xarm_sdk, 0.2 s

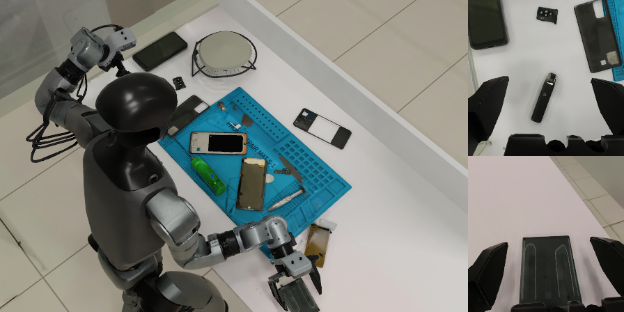R 169 -363 39, -19 -85 -49, -98 21 1, 82. L 188 369 144, 50 -8 -86, -17 -99 0, 82. Camera -201 -585 1284, 33 42 -85, 79 -62 0
right.set_servo_cartesian([168.9, -363.1, 38.9, 178.3, -60.7, -100.7])
right.set_gripper_position(850)
left.set_servo_cartesian([188.0, 368.9, 144.4, -179.7, -30.2, -9.7])
left.set_gripper_position(850)

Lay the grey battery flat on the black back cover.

right.set_servo_cartesian([172.0, -361.6, 40.8, 179.7, -60.7, -101.2])
left.set_servo_cartesian([188.0, 368.9, 144.4, -179.8, -30.2, -9.7])
